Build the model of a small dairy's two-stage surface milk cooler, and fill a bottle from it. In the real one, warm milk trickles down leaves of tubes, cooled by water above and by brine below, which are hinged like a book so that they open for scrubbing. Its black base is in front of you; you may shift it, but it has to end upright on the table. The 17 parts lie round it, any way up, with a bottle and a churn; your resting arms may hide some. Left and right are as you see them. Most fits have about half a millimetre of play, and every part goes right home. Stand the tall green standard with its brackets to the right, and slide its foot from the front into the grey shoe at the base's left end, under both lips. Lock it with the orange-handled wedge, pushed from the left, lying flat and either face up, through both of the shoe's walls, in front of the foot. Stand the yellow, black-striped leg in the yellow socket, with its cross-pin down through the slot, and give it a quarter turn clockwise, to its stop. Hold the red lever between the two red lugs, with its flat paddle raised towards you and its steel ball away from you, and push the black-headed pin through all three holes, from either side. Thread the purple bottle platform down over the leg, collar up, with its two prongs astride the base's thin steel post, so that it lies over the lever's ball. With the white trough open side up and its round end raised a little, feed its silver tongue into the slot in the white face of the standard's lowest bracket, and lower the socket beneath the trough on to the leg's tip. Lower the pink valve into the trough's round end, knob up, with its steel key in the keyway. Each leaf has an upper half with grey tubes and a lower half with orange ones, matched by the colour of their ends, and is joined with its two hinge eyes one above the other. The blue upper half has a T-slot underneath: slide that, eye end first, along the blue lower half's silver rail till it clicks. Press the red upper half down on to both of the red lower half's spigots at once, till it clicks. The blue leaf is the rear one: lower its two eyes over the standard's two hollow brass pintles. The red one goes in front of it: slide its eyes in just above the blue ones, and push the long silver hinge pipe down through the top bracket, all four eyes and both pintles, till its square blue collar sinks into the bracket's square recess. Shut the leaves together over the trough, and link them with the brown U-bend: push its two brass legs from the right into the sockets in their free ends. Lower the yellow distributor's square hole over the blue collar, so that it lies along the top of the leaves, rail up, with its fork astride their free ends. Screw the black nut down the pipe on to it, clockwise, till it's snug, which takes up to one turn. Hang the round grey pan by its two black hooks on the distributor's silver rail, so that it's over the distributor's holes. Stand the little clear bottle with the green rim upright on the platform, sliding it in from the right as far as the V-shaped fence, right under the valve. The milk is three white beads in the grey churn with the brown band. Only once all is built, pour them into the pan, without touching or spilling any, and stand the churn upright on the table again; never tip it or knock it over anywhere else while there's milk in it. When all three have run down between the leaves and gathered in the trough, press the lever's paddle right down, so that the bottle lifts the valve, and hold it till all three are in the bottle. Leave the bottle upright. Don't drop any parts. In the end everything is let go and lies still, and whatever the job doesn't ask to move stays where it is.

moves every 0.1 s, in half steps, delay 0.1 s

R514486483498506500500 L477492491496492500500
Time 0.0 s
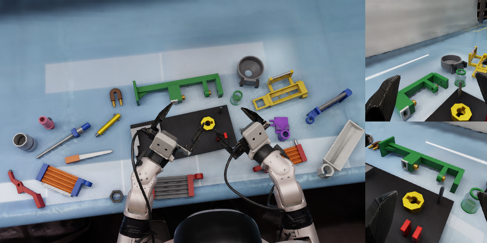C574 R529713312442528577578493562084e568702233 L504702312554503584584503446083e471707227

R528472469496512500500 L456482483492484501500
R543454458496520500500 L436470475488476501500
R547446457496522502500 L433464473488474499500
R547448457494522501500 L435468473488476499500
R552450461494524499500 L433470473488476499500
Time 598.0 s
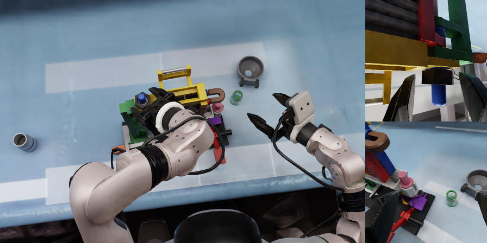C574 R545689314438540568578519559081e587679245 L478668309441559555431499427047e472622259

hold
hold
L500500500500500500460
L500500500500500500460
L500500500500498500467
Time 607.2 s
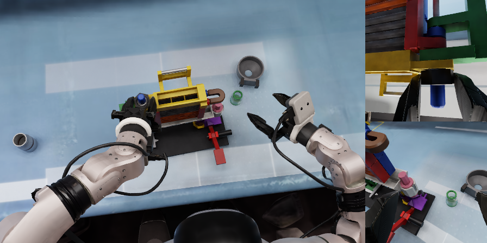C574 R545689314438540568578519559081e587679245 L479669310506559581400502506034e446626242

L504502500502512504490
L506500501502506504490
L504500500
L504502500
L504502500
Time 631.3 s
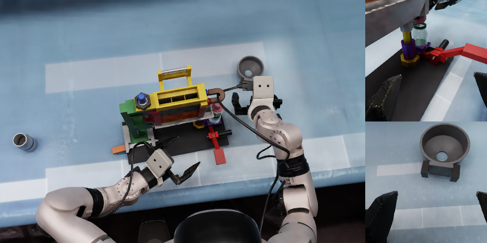C574 R546721333498569573600502501083e564693262 L504719293574533558564491424081e442672254

R502514514496518496500
R501510512500508496500
R498506514
R494508515502500496500
R490508515
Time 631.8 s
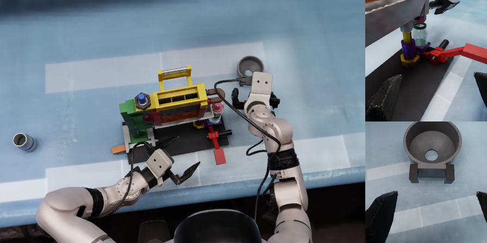C574 R548725336508571570599501488083e559692264 L504719293574533558564491424081e442672254

R490508515500500496500
R490506515
R491504511
R491500507
R489496505
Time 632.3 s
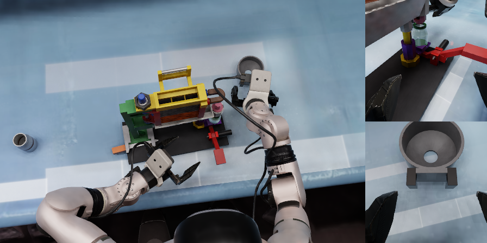C574 R548728338509571569599500486083e558691266 L504719293574533558564491424081e442672254

R487494505
R487494505
R491494505
R494496503
R496498502
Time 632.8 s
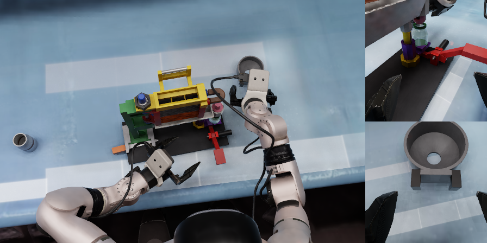C574 R547727339509570570599499488083e557691266 L504719293574533558564491424081e442672254

hold
hold
hold
R501510510500500500485
R502518518500502500485
R504522521500502500492
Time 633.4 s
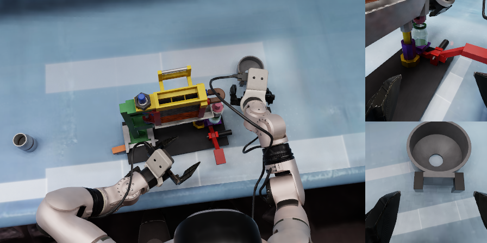C574 R546728340509570571599499488073e557690267 L504719293574533558564491424081e442672254

R506522517
R507518513
R503516510
R501510506
R501510506
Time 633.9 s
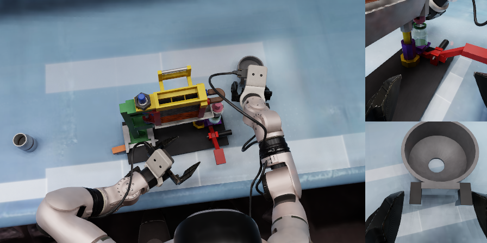C574 R547731343509570570599499487069e554688270 L504719293574533558564491424081e442672254

R503510508
R503512512
R503508508
R502506502
hold
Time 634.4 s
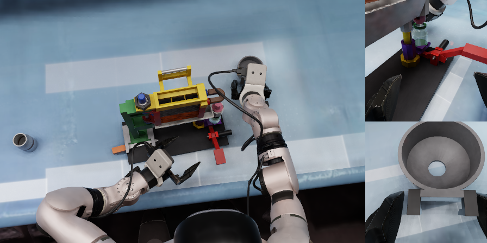C574 R547733345510570570599499487069e553686272 L504719293574533558564491424081e442672254

hold
hold
R500500500500500500460
R500500500500500500460
R500500500500500500460
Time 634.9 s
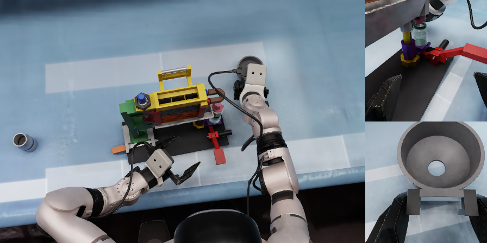C574 R547733345510570570599499487053e553686272 L504719293574533558564491424081e442672254

R500500500500500500460
R500500500500500500460
R500500500500500500460
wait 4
R500474500 L496476496514506498500
R500450500 L493452491530512497500
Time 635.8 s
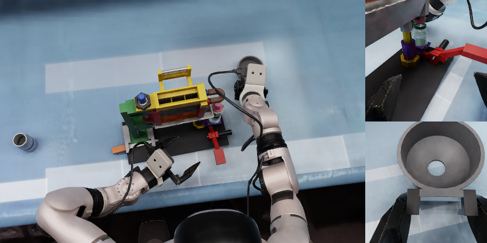C574 R547733345510570570599499488051e553686271 L504719293574532559564491424081e441672254

R501418488506492497490 L492436485541518496500
R509404477511486493490 L494432483545520497500
R510390465520476486490 L494430483545520497500
R507384458524472484490 L492432485545520497500
R509390455526470483490 L492432485545520497500
